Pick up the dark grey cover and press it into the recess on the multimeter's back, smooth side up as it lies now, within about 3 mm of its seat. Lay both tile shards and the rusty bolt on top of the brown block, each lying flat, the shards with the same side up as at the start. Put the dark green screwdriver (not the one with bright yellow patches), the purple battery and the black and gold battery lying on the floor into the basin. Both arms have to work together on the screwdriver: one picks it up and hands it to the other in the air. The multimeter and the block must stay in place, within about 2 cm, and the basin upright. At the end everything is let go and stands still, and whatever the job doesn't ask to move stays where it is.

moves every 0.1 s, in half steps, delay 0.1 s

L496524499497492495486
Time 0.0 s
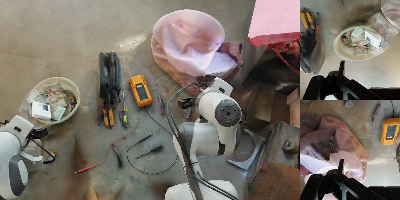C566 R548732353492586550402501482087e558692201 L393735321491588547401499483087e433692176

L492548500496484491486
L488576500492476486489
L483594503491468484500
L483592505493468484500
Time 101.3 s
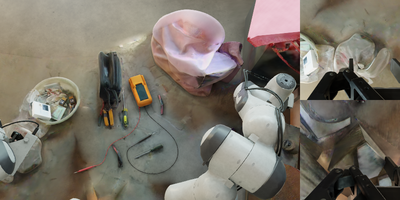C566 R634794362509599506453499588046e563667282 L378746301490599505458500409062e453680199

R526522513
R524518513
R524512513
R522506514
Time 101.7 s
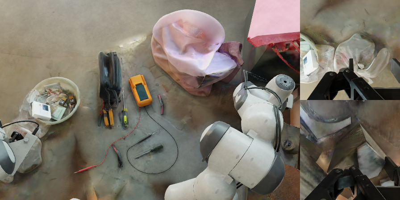C566 R634796362509599505453500588046e563668284 L378746301490599505458500409062e453680199

R522504514
R522502514
R522502514
R518502512
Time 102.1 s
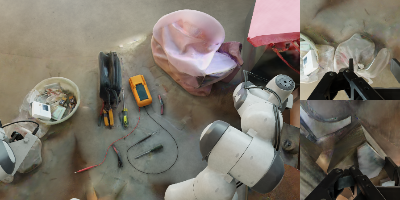C566 R635796363510599506453499588046e563668285 L378746301490599505458500409062e453680199

R515504509
R509502504
R504502501
hold
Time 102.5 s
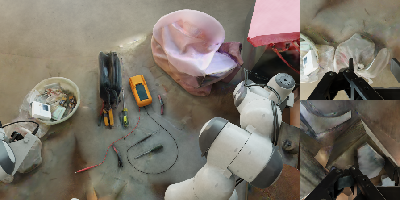C566 R637797364511599505454501589046e562669287 L378746301490599505458500409062e453680199

hold
hold
hold
R496498497502500502515
R496498499502500502515
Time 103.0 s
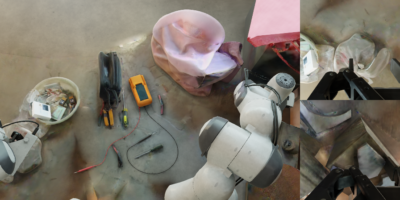C566 R637796364511599505454501589046e562669288 L378746301490599505458500409062e453680199

R496498499500500500515
R496498499500500500507
R494498499
R494498499
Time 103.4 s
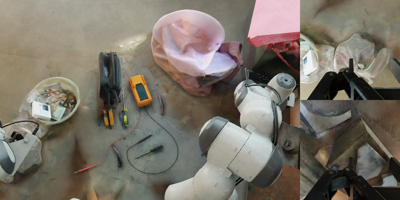C566 R637796364511599506453500588061e563669287 L378746301490599505458500409062e453680199

R496498499
R496498499
R496498499
R496498499
R496498497
R496498497
R498498498
R499498496
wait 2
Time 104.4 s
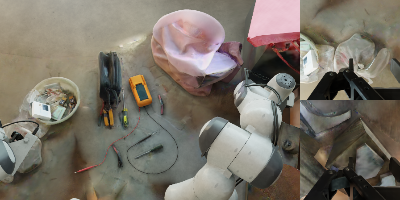C566 R637796364511599506453500588061e562669287 L378746301490599505458500409062e453680199

hold
hold
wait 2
R493476497
R485450491
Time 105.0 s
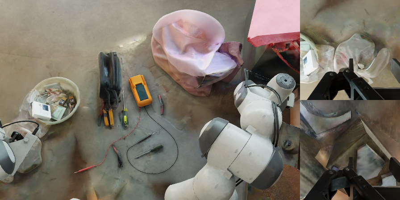C566 R637796364512599505454501589061e563668285 L378746301490599505458500409062e453680199

R460460476504504503500
R436476461507506503500
R419500447509508504500
R413524444509506506500
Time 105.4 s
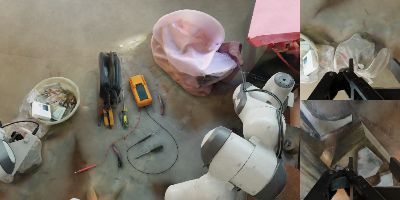C566 R632792360512599505456501590061e563667277 L378746301490599505458500409062e453680199

R412536452509506504500
R414546459507506503500
R440534474506504501500
R446536475502504500500
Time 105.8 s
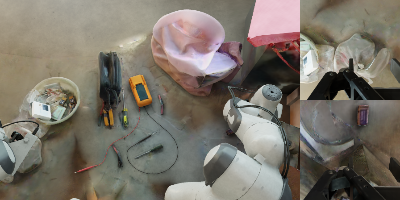C566 R619798352510599507458498591061e563665267 L378746301490599505458500409062e453680199

R454534475500506500500
R456536475500506498500
R462532476500506498500
R475524483
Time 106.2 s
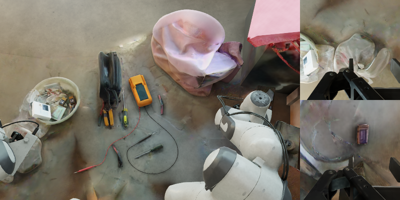C566 R611804349510599505460499592061e563665266 L378746301490599505458500409062e453680199

R483518484
R488514488502504498500
R490512490
R492510490500504498500
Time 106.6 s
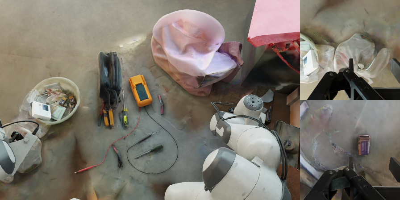C566 R607807346510599505461499592061e562665265 L378746301490599505458500409062e453680199

R493510493
R495510493
R495510493500504498500
R497508493
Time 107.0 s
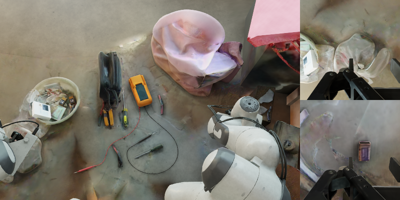C566 R604809345511599504462500592061e562665265 L378746301490599505458500409062e453680199

R503506496
R506502499
R510500500
R512500500
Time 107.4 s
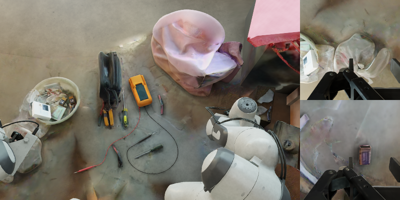C566 R603809344511599504463500593061e562665266 L378746301490599505458500409062e453680199

R512500500
R510500500
R510500500
R506502499
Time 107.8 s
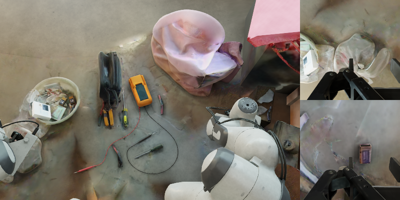C566 R604809344511599505463500593061e562665265 L378746301490599505458500409062e453680199

R504502501
hold
hold
hold
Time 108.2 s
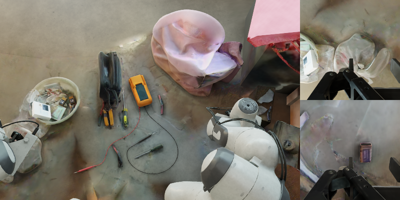C566 R604809344511599505463500593061e561665266 L378746301490599505458500409062e453680199

hold
hold
hold
hold
hold
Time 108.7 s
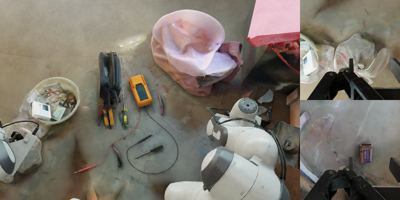C566 R604810344511599504463500593061e561665267 L378746301490599505458500409062e453680199

hold
R509520506500498500491
R517540509500496500491
R522560510500494500493
R525570509
R525568509496494499500
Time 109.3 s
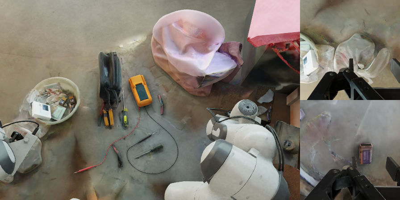C566 R606815345511599506462498592052e562666274 L378746301490599505458500409062e453680199

R520552510496496499500
R518542512
R512532512
R508528512
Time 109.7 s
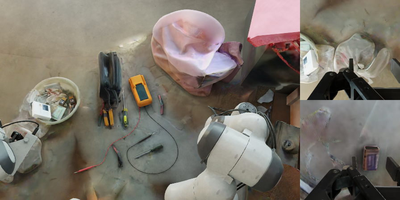C566 R608822346511599505461500592052e561668286 L378746301490599505458500409062e453680199

R508524510
R511522506
R511516504
R509514504
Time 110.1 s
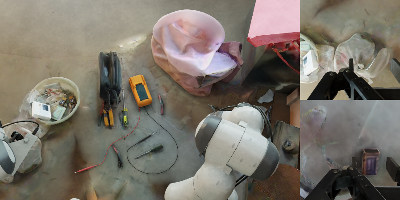C566 R608826346511599505460500592052e561670291 L378746301490599505458500409062e453680199

R507512505
R507510505
R507508505
R507506505
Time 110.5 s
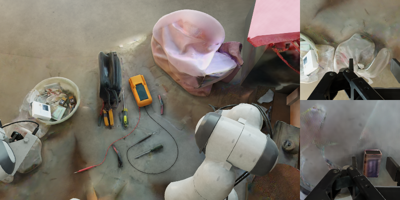C566 R609828346511599505460500592052e561671293 L378746301490599505458500409062e453680199

R505502505
R505500505
R505498505
R503498505
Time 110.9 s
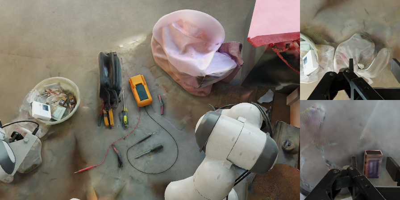C566 R609828346511599505460500592052e562672294 L378746301490599505458500409062e453680199

R504500503
hold
hold
hold
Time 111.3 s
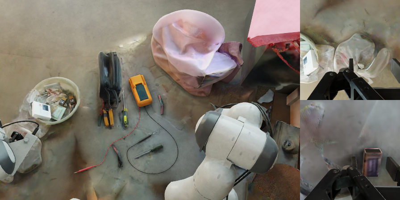C566 R610828347511599505460500592052e562672295 L378746301490599505458500409062e453680199

hold
R500500500500498500460
R500498500500498500460
R500498500500500500463
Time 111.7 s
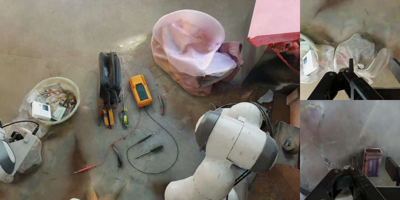C566 R610828347511599505460500592039e562672295 L378746301490599505458500409062e453680199

R500498500500500500472
R500498500500500500482
R498498500500500500486
R498498500500500500486
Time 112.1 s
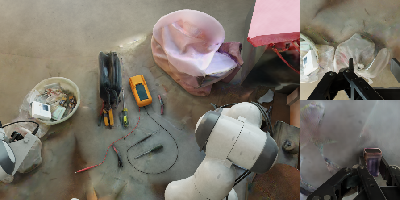C566 R610828347511599505460500591026e562672295 L378746301490599505458500409062e453680199

R498498500500500500486
R498498500
R498498500
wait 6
R494470497
R491442496
R460430496495496503490
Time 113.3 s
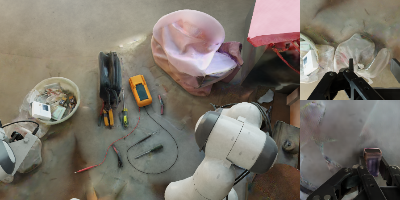C566 R611826347513599504459501591026e561671292 L378746301490599505458500409062e453680199

R429428496495494507490
R407434496492492511490
R422452493494494509490
R420464493494492509490
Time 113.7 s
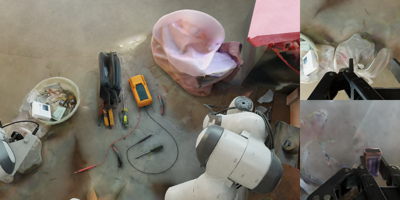C566 R601817348510599500454504589026e560667280 L378746301490599505458500409062e453680199

R416474492490490508490
R403480493488488510490
R417484496490490508490
R416484500490490508490
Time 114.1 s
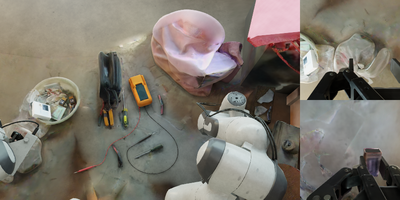C566 R590814347506600496448507585026e560665273 L378746301490599505458500409062e453680199

R413482499490490510490
R400480499488490512490
R416482500490492510490
R416482504492492509490
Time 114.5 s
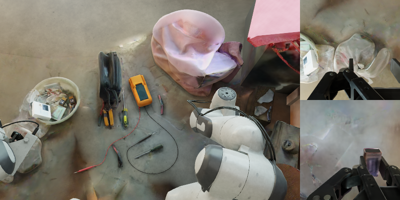C566 R578812347503600491443509581026e559665271 L378746301490599505458500409062e453680199

R413482505492492509490
R403480508492490509490
R419482507495492507490
R418482511495494507490
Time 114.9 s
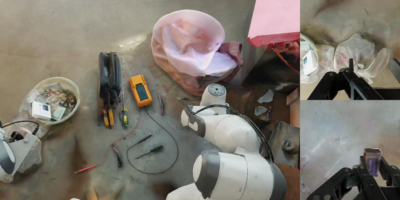C566 R565810348501599488437510577026e558665270 L378746301490599505458500409062e453680199

R417482510495496507490
R406480512495494507490
R420482511495496505490
R417482510497496506490
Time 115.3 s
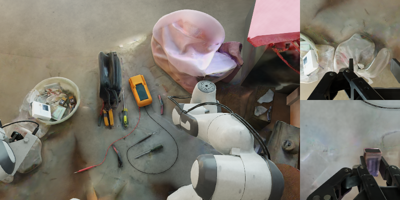C566 R554809349499599487433509574026e557665269 L378746301490599505458500409062e453680199

R412482511497496506490
R404482512497496507490
R418484511497498506490
R417484510497498504490
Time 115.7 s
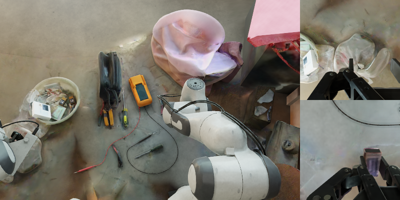C566 R542807350497599486430508571026e555665270 L378746301490599505458500409062e453680199

R414486512497498504490
R404486514497498504490
R420490513
R418492514497498504490
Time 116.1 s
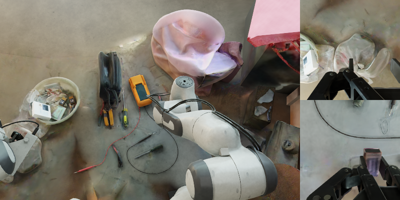C566 R530804352495599487428506569026e553665270 L378746301490599505458500409062e453680199

R413494516497498504490
R405494516497498504490
R420496515
R416498514498498502490
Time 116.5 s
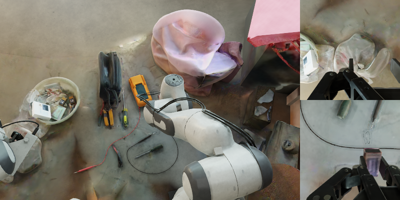C566 R518802353494599488426504567026e551665272 L378746301490599505458500409062e453680199

R411498515
R401496517500498502490
R415498516
R413498516498498500490
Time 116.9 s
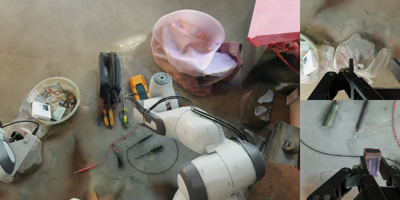C566 R507801355494599489424502565026e547665274 L378746301490599505458500409062e453680199

R411500517498498502490
R400498519500498502490
R416500514
R411500515
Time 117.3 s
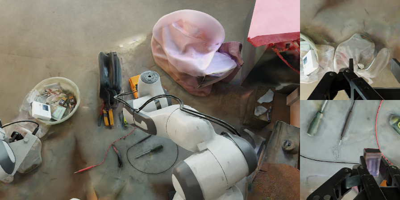C566 R495799357493599491422500562026e544665276 L378746301490599505458500409062e453680199

R407500515498500502490
R399500517498498502490
R414502514
R410502513498500502490
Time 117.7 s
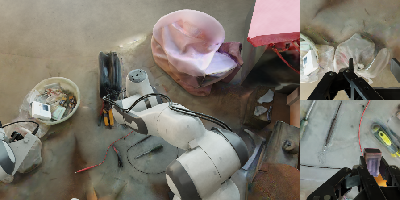C566 R483797359493600493420499560026e539666279 L378746301490599505458500409062e453680199

R406502514498500502490
R397500515498498502490
R410502511
R408504511496498501490
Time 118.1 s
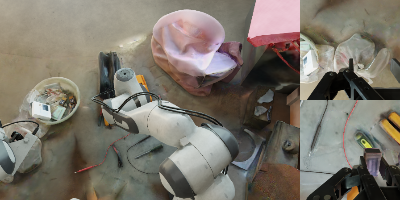C566 R472796361493600495419497558026e535668282 L378746301490599505458500409062e453680199

R406504512498498502490
R395502514
R411504509
R408504511496500501490
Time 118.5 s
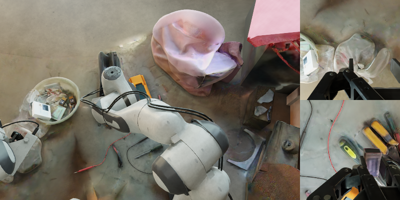C566 R460794363492600496418496557026e530670285 L378746301490599505458500409062e453680199

R406504512498498502490
R397502515498496502490
R412506511
R408508511498498500490
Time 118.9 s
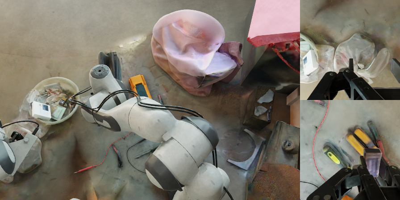C566 R448793365491600497416494554026e524672288 L378746301490599505458500409062e453680199

R406508512498498500490
R397506515498496500490
R414508512
R412512513500496498490
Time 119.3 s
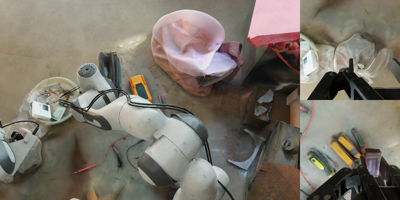C566 R436791367490599498415492552026e519676291 L378746301490599505458500409062e453680199

R407516517501494496490
R399518517503492496490
R414518514501494496490
R412524513503492494490
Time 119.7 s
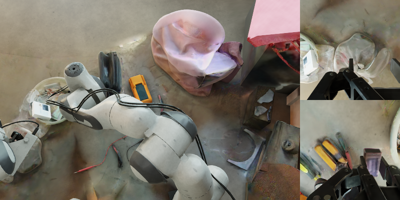C566 R424791368490599500413491548026e512680294 L378746301490599505458500409062e453680199

R409528515503490494490
R399532517503488493490
R414530514503490494490
R412542513503486493490
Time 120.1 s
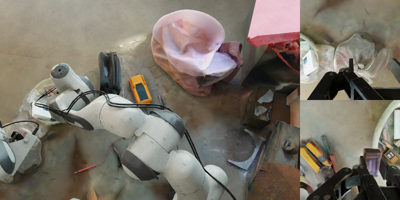C566 R412792370492600503410491542026e505686296 L378746301490599505458500409062e453680199

R412550513506484491490
R406558514507480487490
R420552513504484491490
R420560513506482489490
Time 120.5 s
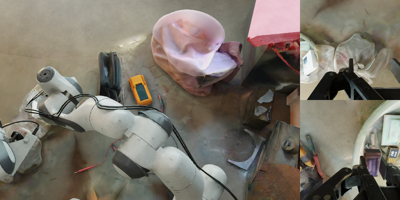C566 R401797371496600507406494534026e497695299 L378746301490599505458500409062e453680199

R419568517506478489490
R421570517507476487490
R430578513504480489490
R442584513504484491490
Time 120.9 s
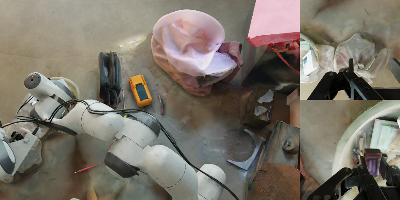C566 R392804372500599511403498524026e490706301 L378746301490599505458500409062e453680199

R463568513501488494490
R477564512501492496490
R488558510498494498490
R493554507
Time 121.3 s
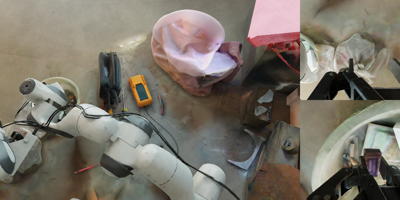C566 R388812373502599513402499521026e485716302 L378746301490599505458500409062e453680199

R493544505
R493542505
R493540505
R493540503
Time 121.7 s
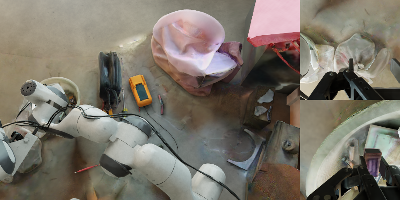C566 R388816373503599512402500520026e484719303 L378746301490599505458500409062e453680199

R493540503
R493540503
R493540505
R493538505
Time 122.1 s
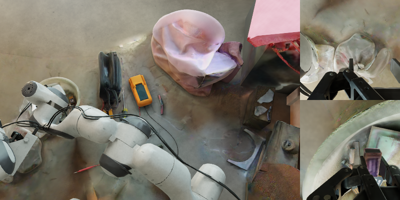C566 R388819373503599512402501520026e484721303 L378746301490599505458500409062e453680199

R493532505
R493526503
R493522503
R493520503
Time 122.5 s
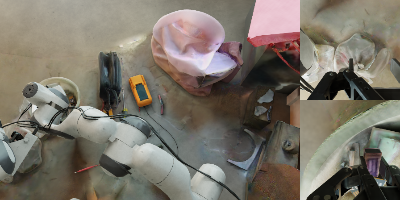C566 R388821373503599512402501520026e483722303 L378746301490599505458500409062e453680199

R493520503
R493520503
R493520503
R496514501
R498510502
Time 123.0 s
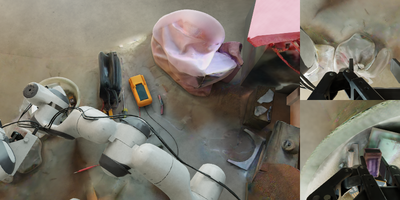C566 R387822374503599512402500519026e483723304 L378746301490599505458500409062e453680199

R498506500
R498506500
R498506500498500500515
R500504500498500500515
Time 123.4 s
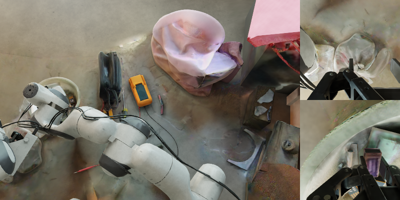C566 R387822374503599513402500519026e483724304 L378746301490599505458500409062e453680199

R500504498498500500515
R500502498498500500507
R500496498
R503496496
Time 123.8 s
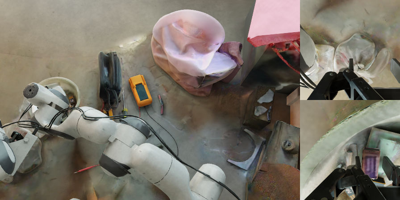C566 R387823374503599513402500519041e483725304 L378746301490599505458500409062e453680199

R503496496
R503496496
R503496496
R503496496
R503496496
R503496496
R503496496
